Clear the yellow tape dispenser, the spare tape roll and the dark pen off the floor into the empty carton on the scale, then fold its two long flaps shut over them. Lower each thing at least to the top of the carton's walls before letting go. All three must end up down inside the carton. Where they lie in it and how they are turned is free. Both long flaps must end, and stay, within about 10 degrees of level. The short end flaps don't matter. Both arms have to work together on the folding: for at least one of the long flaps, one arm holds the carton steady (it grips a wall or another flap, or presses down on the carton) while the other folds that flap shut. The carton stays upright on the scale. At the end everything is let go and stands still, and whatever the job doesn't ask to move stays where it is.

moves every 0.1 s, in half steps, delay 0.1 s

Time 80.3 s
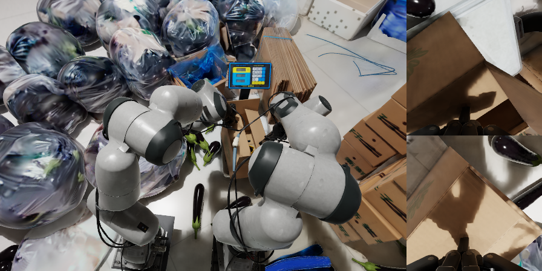C560 R576743377458591501442475422001e556617287 L550748413554583510535466587000e467628323

R498516501497498495500
R496520501495498493500
R495520503497498495500
R497516502497498495500
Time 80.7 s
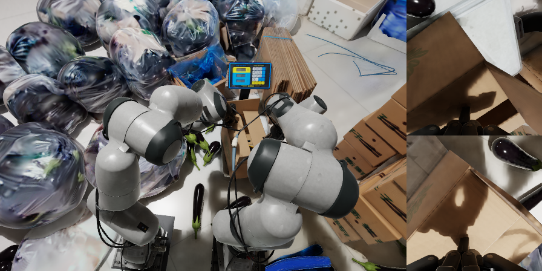C560 R575746377461592499443474422001e556617290 L550748413554583510535466587000e467628323

R497516500
R498514501498498497500
R498508501
hold
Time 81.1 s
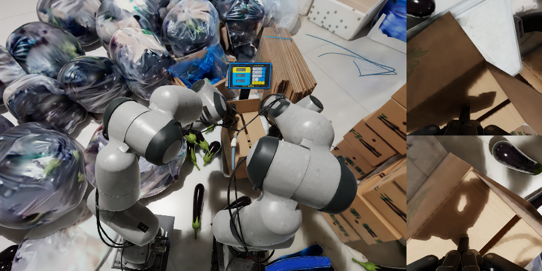C560 R575749377462593496444474421001e556617291 L550748413554583510535466587000e467628323

hold
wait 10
R503476500 L497478500
R506452501 L494454499
R517410500500500500540 L482410496498500501540
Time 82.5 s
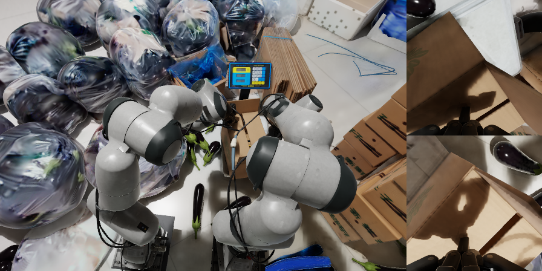C560 R575747378463593496444475421001e555617290 L550747413554583510535467587000e466627322

R528388498500500500540 L471388491498500501540
R538384498498500501540 L463384489500500500540
R537388501498500501540 L461390491500500500540
R533406501498500501540 L466408490500500500540
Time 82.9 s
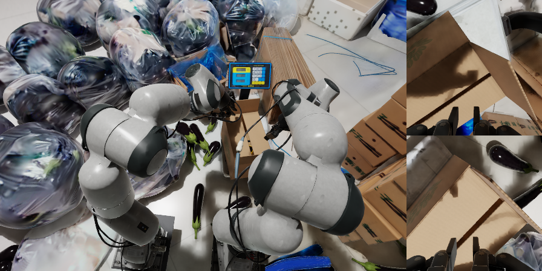C560 R581726379463593497443475421028e555616282 L544725412554583510535466588026e458621312

R528418498498500501540 L471420491498500501540
R514458495498500501540 L487458495498500501540
R507486495500500500538 L496486498500500500539
R501502494499500498529 L503500500500500500529
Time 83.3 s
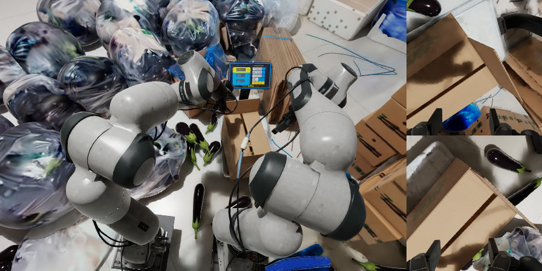C560 R585713379463593497443475422065e555616280 L539713411554584510535467588064e453618304

R502498496500500500520 L503496500502500499520
R501494494500500500510 L503492500502500499511
R501494494 L502492499
R499496496 L500494497
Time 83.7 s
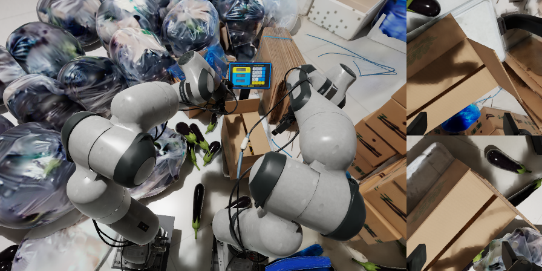C560 R585713379463593497443475422089e555616280 L540713411554584510535467588089e453618305

hold
hold
hold
hold
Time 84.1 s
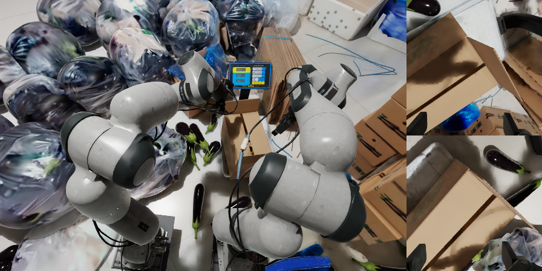C560 R585713379463593497443475422089e555616279 L540713411554583510535467588089e453618304

hold
hold
hold
hold
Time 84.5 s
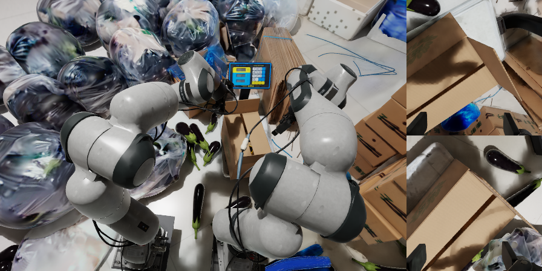C560 R585713379463593497443475422089e555616279 L540712411554583510535467588089e453618304

hold
hold
hold
hold
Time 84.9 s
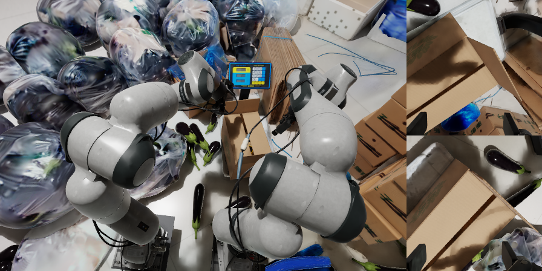C560 R585713379463593497443475422089e555616279 L540712411554583510535467588089e453618304

hold
hold
hold
hold
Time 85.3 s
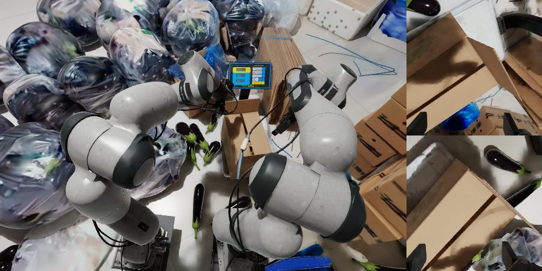C560 R585713379463593497443475422089e555616279 L540712411554583510535467588089e453618304

done
